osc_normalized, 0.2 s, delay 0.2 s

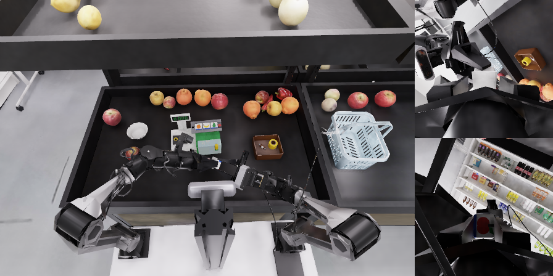R 208 -41 335, 47 88 -5, -80 40 -45, 29. L 212 -12 351, 9 -91 -40, 60 37 -71, 51. Camera -160 -4 1084, 54 0 -84, -3 -100 -2

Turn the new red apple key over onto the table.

[0.121, -0.032, 0.085, 0.078, 0.087, -0.144, 1.00, 0.000, 0.000, 0.000, 0.000, 0.000, 0.000, -0.20]
